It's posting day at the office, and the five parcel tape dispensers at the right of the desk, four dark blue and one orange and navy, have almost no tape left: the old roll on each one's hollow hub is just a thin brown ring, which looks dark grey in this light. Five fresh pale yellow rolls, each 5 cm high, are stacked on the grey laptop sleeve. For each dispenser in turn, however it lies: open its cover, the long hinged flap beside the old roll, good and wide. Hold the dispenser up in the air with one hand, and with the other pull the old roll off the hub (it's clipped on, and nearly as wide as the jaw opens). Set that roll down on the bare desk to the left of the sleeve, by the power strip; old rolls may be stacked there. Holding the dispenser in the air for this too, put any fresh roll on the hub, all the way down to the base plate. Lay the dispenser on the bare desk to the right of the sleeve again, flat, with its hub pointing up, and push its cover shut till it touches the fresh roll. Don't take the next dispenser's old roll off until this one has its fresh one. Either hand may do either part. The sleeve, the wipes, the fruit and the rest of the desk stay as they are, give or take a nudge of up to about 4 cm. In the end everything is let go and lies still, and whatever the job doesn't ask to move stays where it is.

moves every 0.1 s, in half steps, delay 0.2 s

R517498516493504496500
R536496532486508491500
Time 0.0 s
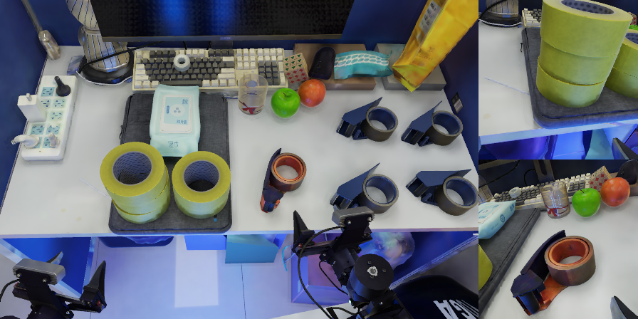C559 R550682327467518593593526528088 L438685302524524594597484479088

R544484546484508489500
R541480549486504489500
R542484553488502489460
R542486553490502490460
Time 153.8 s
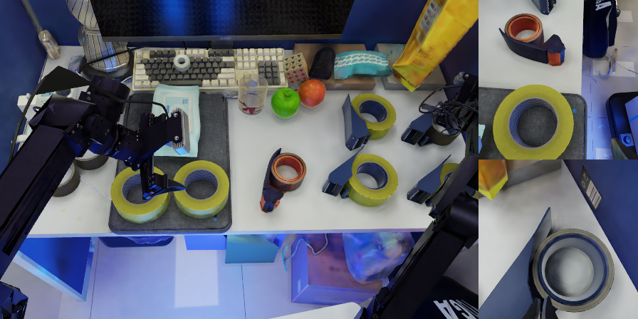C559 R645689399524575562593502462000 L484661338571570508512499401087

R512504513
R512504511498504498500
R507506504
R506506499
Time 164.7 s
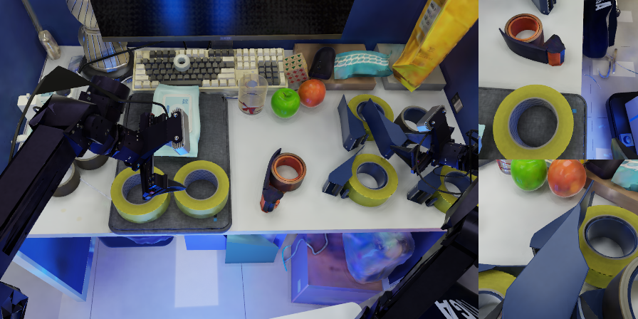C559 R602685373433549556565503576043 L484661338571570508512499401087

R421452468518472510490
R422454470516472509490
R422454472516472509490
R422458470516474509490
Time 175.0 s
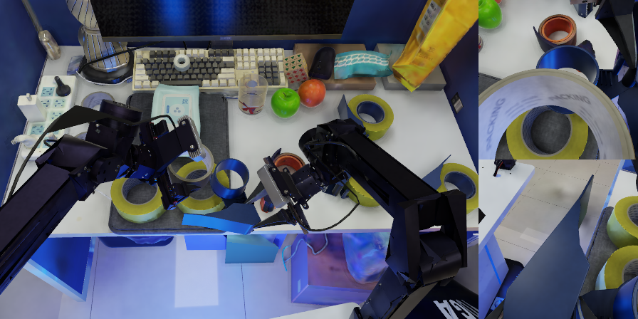C559 R517676319419544462457497590041 L485662337563568536541510409086

R520508492497506493490 L430512484501466496490
R520508490497506493490 L429514486501466496490
R522510490495506493490 L431516486503466496490
R522510492495506493490 L429520488503466496490
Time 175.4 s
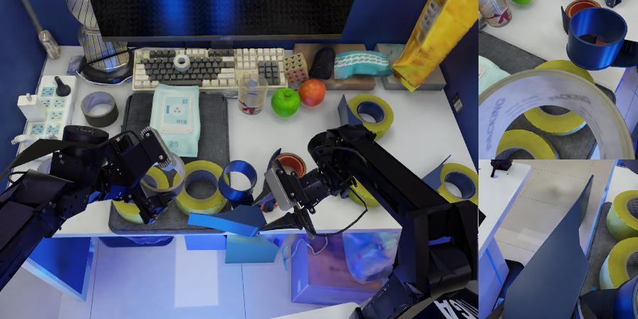C559 R520676318417545466461499592041 L472664333556567549559510420086

R522510490496506491490 L429520488501466496490
R521508488496504491490 L429522490501466496490
R521510488496504491490 L431526490501466496490
R521510488495506493490 L430528492501466496490
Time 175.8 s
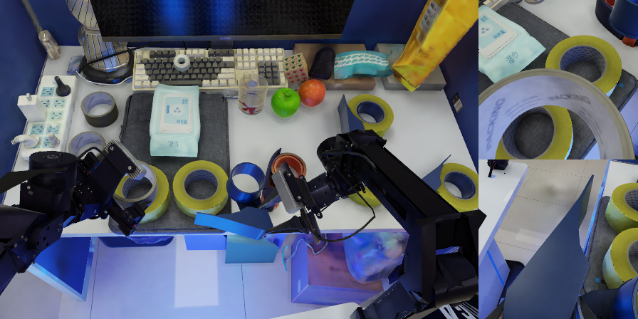C559 R523676317416545469466501594041 L458668330546565561574510434086

R523510488495506493490 L428528494501466496490
R516508493495502493490 L427528496503468496490
R509508494497500493490 L429530496503468496490
R505508495497498493490 L431532496503468496490
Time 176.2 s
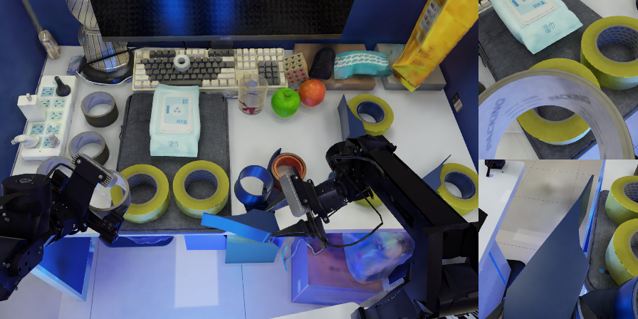C559 R526676316416546472470503595041 L445673327533564569586509450086

R505510497 L431532498501466496490
R505510497 L431534500501466496490
R505510497 L428536502503466496490
R504506499 L430536504502468498490
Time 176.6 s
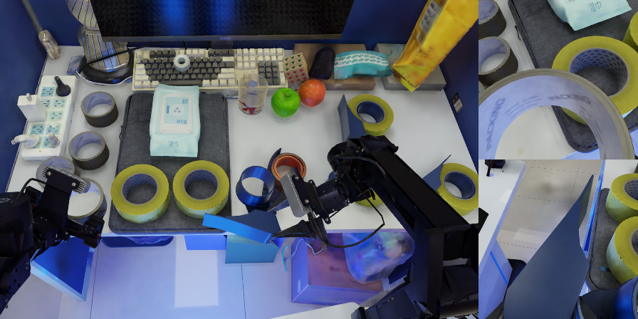C559 R526676315416547472470503595041 L432679326520563575595507469086

R502504498 L429534508502468498490
L431536510503466496490
L431540510503466496490
L432540515503466496490
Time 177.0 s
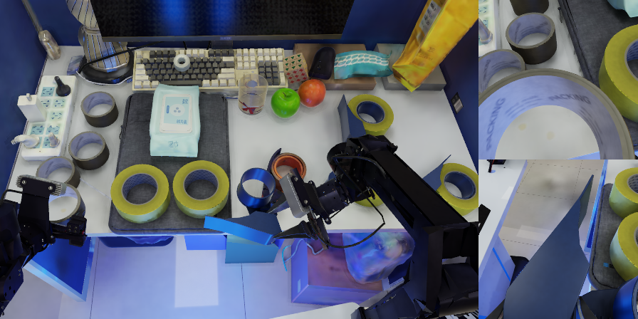C559 R526677315417548471469505595041 L420686327505562578599506488086

L431540519503466496490
L432540523503466496490
L434540523502466498490
L437538528502466498490
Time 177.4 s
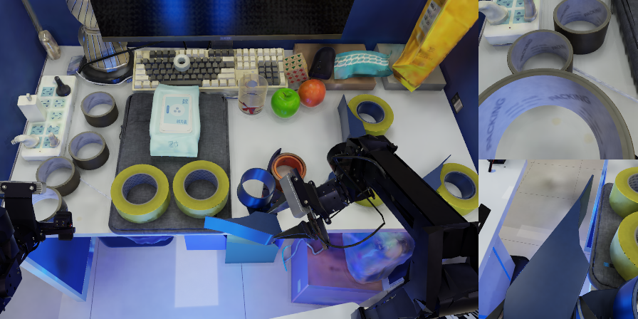C559 R526677315417548471469505595041 L407693330491562578600504508086

L436536532503466496490
L437534538505466497490
L439534539504466499490
L456540528504474499490
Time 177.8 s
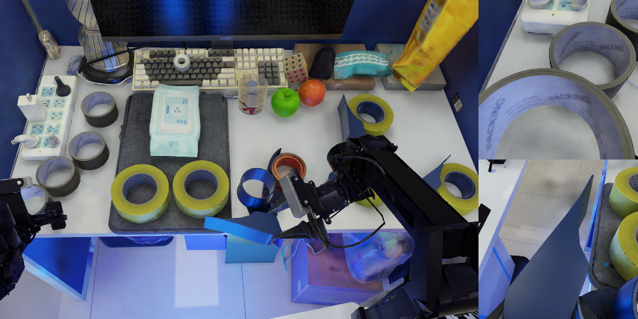C559 R526677315417548471469505595041 L397701336477562575596503527086

L470544516504482499490
L484538507502492500490
L491530502
L494516499
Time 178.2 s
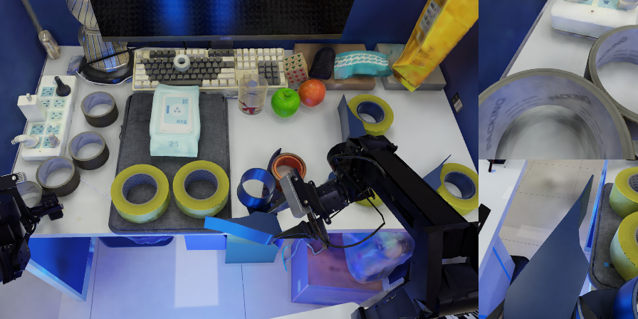C559 R526677315417548471469505595041 L391709340470562573593502537086

L495510497
L495504497500496500514
L495506497
L495506495
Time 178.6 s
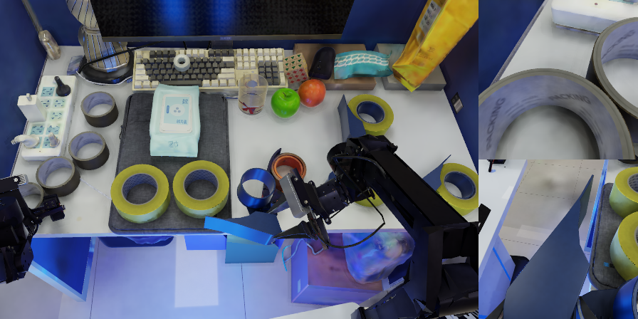C559 R526677315417548471469505595041 L391710340470561573593502537086

L495506495
L497506495
L496506497
L503486486
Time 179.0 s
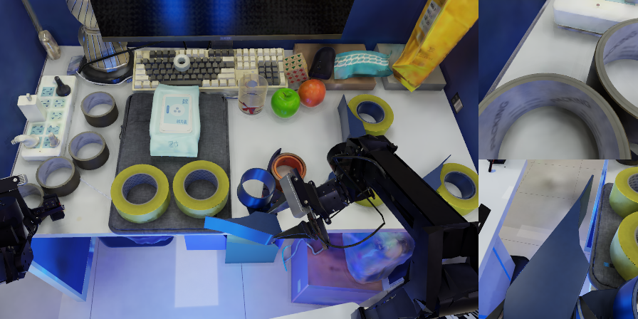C559 R526677315417548471469505595041 L391710340469561573592502538087

L509466475
L514446470
L516440471
L530444471496508499500
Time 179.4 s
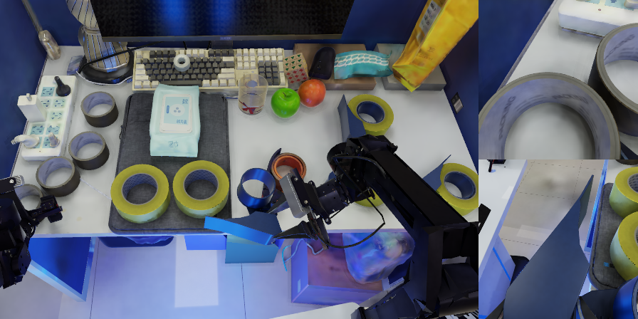C559 R526677315417548471469505595041 L391704337468560573592502539087

L542452474492516498500
L557460483490524500500
L567466491488530500500
L574470499490532500460
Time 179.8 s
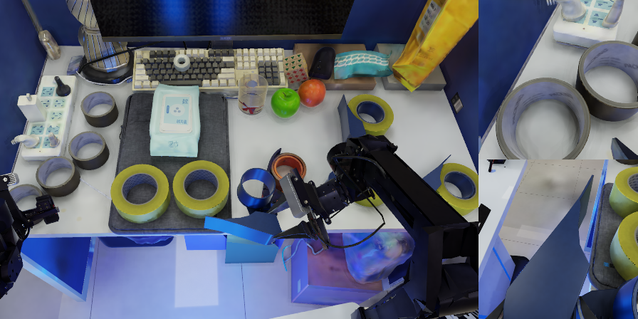C559 R526677315417548471469505595041 L397694332472562574594503534087

L575476501490532500460
L576480507490530500472
L577482512490530500491
L577486514492530500500
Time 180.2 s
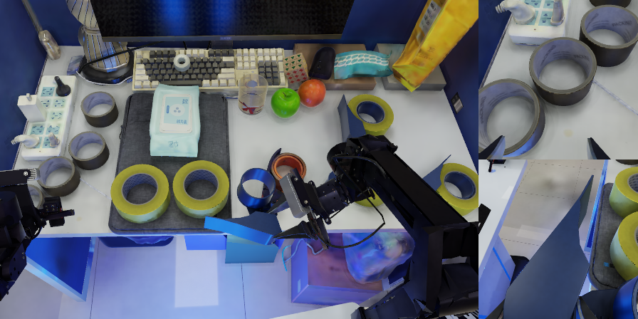C559 R526677315417548471469505595041 L410688333485566574599504516048

L577492514492530500500
L579494514490530500500
L578494516492528498500
L578496516492528498500
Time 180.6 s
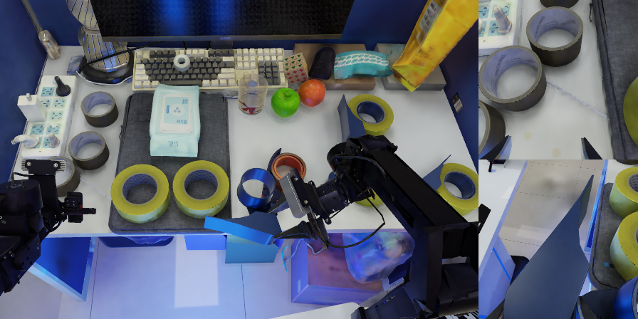C559 R526677315417548471469505595041 L424686336498569572600505498046

L576498515492528500500
L578496518492530500500
L576496515492530500500
L577496514492528500500
